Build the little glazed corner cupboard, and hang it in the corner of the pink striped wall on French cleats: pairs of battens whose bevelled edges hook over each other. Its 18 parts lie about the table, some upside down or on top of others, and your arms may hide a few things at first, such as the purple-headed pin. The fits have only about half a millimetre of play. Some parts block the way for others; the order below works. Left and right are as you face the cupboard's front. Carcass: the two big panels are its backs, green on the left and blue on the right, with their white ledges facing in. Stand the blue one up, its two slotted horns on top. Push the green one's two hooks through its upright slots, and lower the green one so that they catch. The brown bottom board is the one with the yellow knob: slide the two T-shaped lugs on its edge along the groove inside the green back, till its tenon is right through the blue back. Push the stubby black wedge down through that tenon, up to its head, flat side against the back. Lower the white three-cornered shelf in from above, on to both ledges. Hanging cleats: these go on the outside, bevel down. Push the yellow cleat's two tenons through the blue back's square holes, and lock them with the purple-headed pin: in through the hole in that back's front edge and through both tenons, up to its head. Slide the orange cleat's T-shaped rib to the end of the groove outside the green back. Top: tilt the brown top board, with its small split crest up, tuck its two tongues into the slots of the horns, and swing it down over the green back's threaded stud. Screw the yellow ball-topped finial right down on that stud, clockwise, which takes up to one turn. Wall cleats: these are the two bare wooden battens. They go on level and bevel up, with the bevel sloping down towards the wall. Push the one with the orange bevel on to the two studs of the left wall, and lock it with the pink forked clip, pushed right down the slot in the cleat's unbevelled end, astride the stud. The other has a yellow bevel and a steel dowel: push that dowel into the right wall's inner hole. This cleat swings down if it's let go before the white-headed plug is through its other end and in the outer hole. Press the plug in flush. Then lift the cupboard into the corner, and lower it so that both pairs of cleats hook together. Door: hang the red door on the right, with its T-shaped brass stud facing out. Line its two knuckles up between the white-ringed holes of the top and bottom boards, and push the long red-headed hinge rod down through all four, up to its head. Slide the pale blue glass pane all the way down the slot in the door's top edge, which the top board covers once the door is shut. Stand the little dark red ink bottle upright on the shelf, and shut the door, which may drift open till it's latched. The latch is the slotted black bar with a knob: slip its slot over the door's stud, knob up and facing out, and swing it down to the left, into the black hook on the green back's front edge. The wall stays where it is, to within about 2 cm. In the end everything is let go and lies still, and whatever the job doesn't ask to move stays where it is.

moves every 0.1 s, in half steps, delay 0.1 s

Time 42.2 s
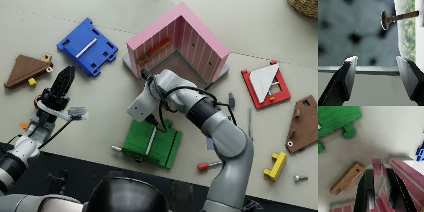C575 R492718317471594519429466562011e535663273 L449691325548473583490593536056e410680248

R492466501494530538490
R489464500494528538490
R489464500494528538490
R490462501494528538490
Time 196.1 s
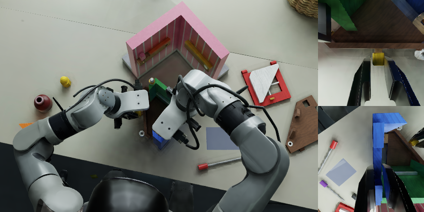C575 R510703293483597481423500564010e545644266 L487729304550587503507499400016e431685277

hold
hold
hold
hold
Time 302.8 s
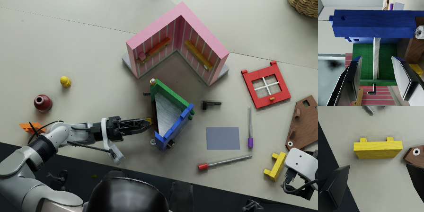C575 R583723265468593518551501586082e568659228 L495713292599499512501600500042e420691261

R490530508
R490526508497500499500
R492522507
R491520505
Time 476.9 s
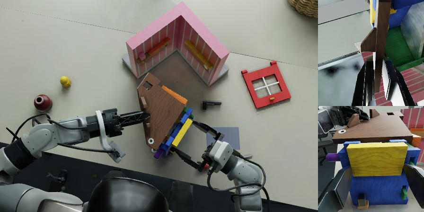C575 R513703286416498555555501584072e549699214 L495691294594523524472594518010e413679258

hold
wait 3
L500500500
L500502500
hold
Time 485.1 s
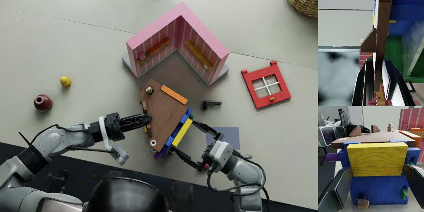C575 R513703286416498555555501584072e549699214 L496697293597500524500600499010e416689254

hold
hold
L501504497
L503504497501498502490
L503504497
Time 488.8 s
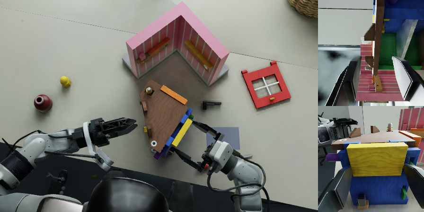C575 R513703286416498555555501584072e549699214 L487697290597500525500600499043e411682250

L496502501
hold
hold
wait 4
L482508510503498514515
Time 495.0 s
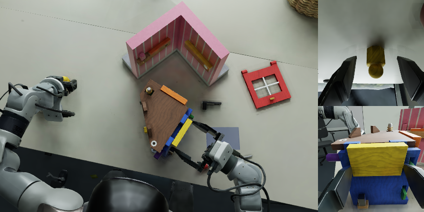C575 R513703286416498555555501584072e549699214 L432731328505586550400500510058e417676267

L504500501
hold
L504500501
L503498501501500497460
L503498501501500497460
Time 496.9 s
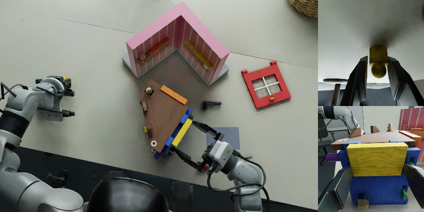C575 R513703286416498555555501584071e549699214 L432731329504586551400500509025e416675267

L502446493499498503490
L506420492499496504490
L510402480499492509490
L511398471496488514490
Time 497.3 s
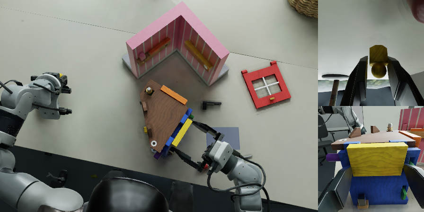C575 R513703286416498555555501584071e549699214 L431722328500586551400496507024e416671267

L513396464495486517490
L514396461493484517490
L510436469493490511490
L507480478492496503490
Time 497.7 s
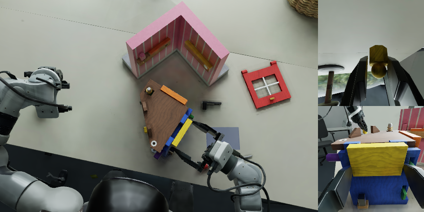C575 R513703286416498555555501584071e549699214 L433701324486585551401485497024e415664267

L500506487
L498504494
hold
hold
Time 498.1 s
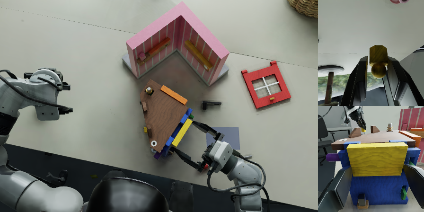C575 R513703286416498555555501584071e549699214 L433701322485586549401485497024e415663267

L506502498e501500502
L519502500497500492490e504500505
L537502504495500485490e509500514
L561502506493498475490e514500521
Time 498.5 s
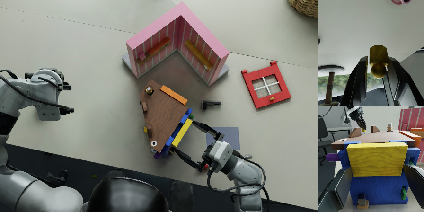C575 R513703286416498555555501584071e549699214 L435701322487587548401487497024e416663268

L579502506489496470490e520498527
L592500502485496465490e524496532
L602496500480494462490e532490535
L606492494477492464490e537484538
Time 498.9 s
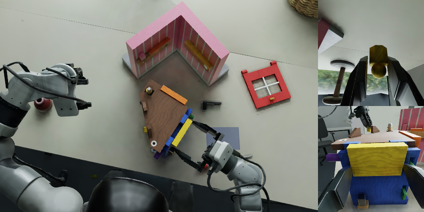C575 R513703286416498555555501584071e549699214 L449700324503590544400505496024e419662272

L609486489472490468490e544476540
L605482484469488473490e547468538
L597478481467484480490e552460534
L586476478467478486490e554452527
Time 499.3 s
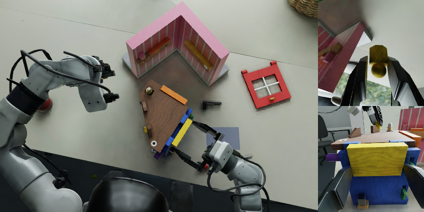C575 R513703286416498555555501584071e549699214 L468695323519593532403523490024e427658279

L572474477468472492490e556446520
L558470479470468498490e555442512
L545466482473464503490e556438503
L531462485479460507490e554436496
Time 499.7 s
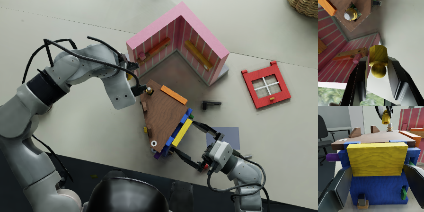C575 R513703286416498555555501584071e549699214 L482689319519596520407525473025e437648282

L517460488484456510490e550436486
L506458492489452510490e546440480
L499456496493452509490e540444475
L494456500498454507490e535452473
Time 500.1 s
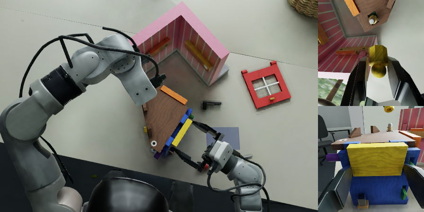C575 R513703286416498555555501584072e549699214 L486680316510598516415517450025e445637280

L490458501501458504490e529458473
L488462502503464503490e523466475
L491470503503470501490e519474481
L491480505503480501490e514484486
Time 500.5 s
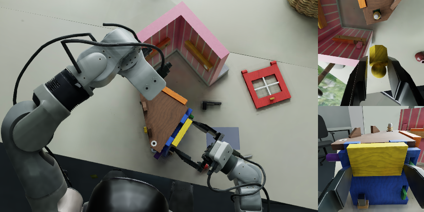C575 R513703286416498555555501584072e549699214 L485673316504598518427516433025e450630276

L494488506503488501490e508492493
L496492508503494501490
L498494507
L498494507
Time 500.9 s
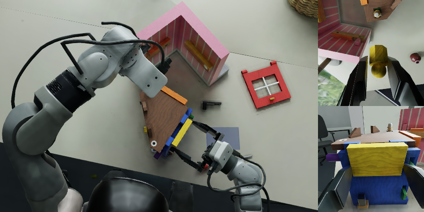C575 R513703286416498555555501584072e549699214 L485672316503598518431515429025e451628274

L498496505
L498494505
L498496505
L498496505
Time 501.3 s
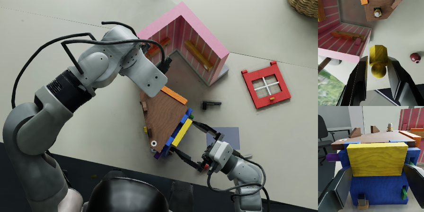C575 R513703286416498555555501584072e549699214 L485672316503598518432515428025e451628274

L499496503
hold
hold
hold
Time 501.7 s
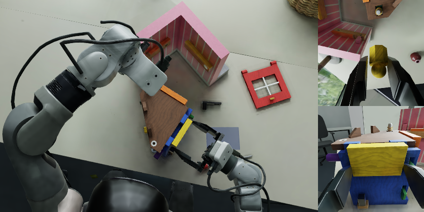C575 R513703286416498555555501584072e549699214 L485671316503598519432516428025e452628274

L514524491500494511490
L526546482501488521490
L522542484500490519490
L512534487503486520490
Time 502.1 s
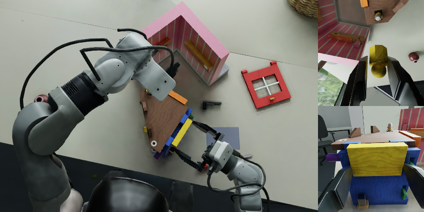C575 R513703286416498555555501584072e549699214 L488676314493598520433510426025e458628274

L509530490504482524490
L511532488507480532490
L506528492511478530490e571510485
L502524495514478529490e568514482
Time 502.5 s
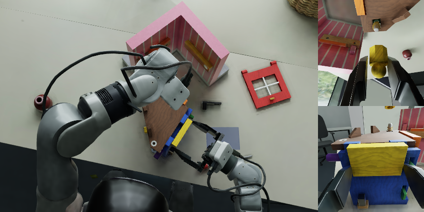C575 R513703286416498555555501584072e549699214 L491682312475594523438502422025e468629273

L501522497514480529490
L497512503512484517490
L495508504508488510490
L497508503505490507490
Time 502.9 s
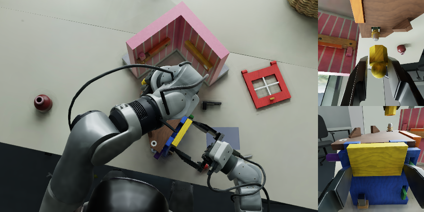C575 R513703286416498555555501584072e549699214 L493684311462588527444501417025e477632271

L501512502505492507490
L501514504505492507490
L501512504506492506490
L499508504504494505490
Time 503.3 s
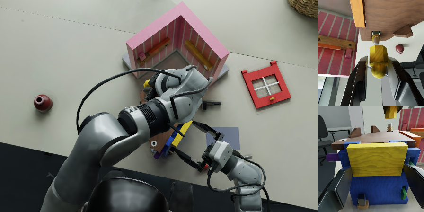C575 R513703286416498555555501584072e549699214 L494687310458587528445500417025e480634270

L494502506503494503490
L489500506
L489500506
L491500505
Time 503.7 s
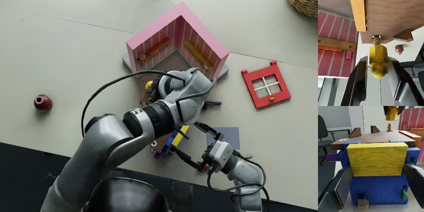C575 R513703286416498555555501584072e549699214 L495687310457586528446500416025e481635270

L491500505
L493500505
L495500504
L497500503
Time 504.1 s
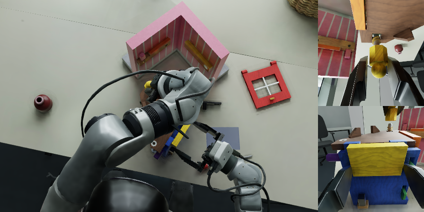C575 R513703286416498555555501584072e549699214 L494687310456586528447500415025e481635270

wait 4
L499504503503502503490
L495508504505502509490
L496508501503502509490
L498506501
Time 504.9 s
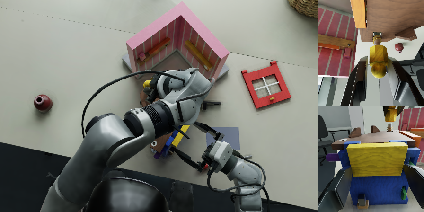C575 R513703286416498555555501584072e549699214 L493688311453583529447500415025e482636270

hold
hold
hold
hold
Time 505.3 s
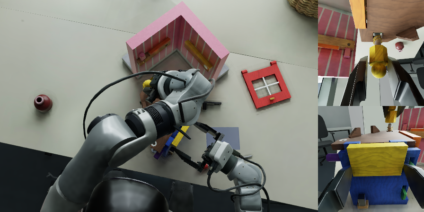C575 R513703286416498555555501584072e549699214 L493689311453583530446499416025e482636270

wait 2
L500502500
L500504500
L501506497
L501508497
L499508498
L499510498
L501508497
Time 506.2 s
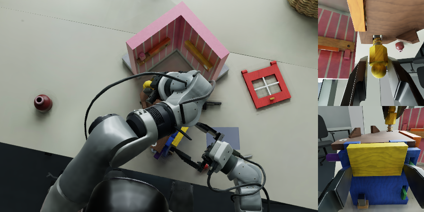C575 R513703286416498555555501584072e549699214 L493690311452583530446500416025e483637270

L501508497
L501506497
L501504497
L501504497
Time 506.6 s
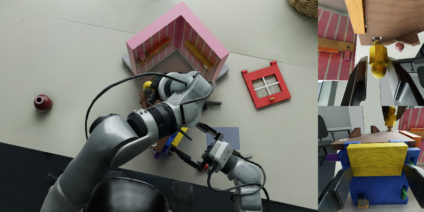C575 R513703286416498555555501584072e549699214 L493690311452582530446500416025e483637271

L499504498
L499504498
hold
hold
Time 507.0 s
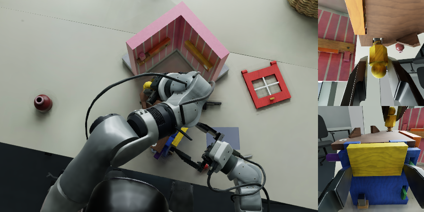C575 R513703286416498555555501584072e549699214 L493691311452583530447500416025e483637271

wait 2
L502500499500518500490
L504502499500534500490
L504502499500546500490
L504504499501548502490
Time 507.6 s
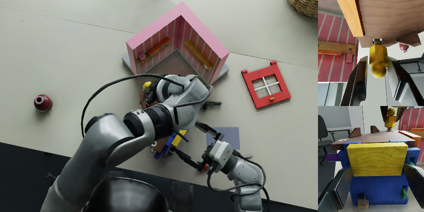C575 R513703286416498555555501584072e549699214 L493691311456583535438500422025e480635270

L504504499501550502490
L504506499501552502490
L503506497501552502490
L501506497501552502490
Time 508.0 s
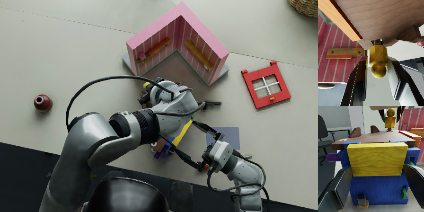C575 R513703286416498555555501584072e549699214 L493691311470583547416501445025e474629269

L501504497499550504490
L501504497499550504490
L503504497499550504490
L501504497501552504490
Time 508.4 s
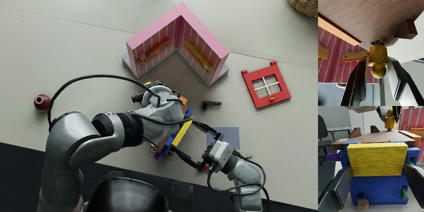C575 R513703286416498555555501584072e549699214 L494691311483583553406501467025e469626269

L501504497501552504490
L501506496499552504490e453498510
L501506496499552504490e452502515
L503504497499552504490
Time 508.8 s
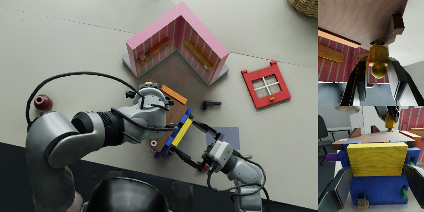C575 R513703286416498555555501584072e549699214 L494691311500583556400503496025e461624269

L501506496502550506490
L501506496500550506490
L501506496502552506490e453512512
L501506496500552506490e452518515
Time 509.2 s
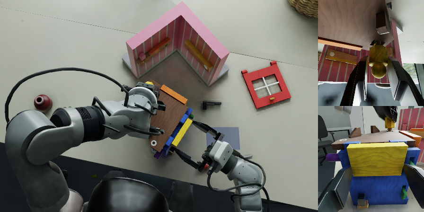C575 R513703286416498555555501584072e549699214 L494691311515582554403503524025e454624270

L501506496502552506490
L501506496503552508490
L501506496502550506490
L501506496500550506490
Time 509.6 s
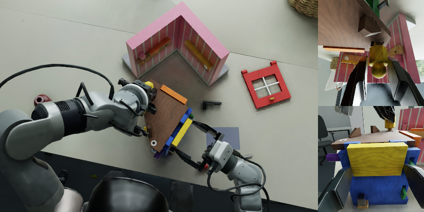C575 R513703286416498555555501584072e549699214 L494691311532582548416502553025e445627272

L501506496500550506490e470524513
L501506496500550506490e471526514
L501504496502552506490
L501504496503552508490
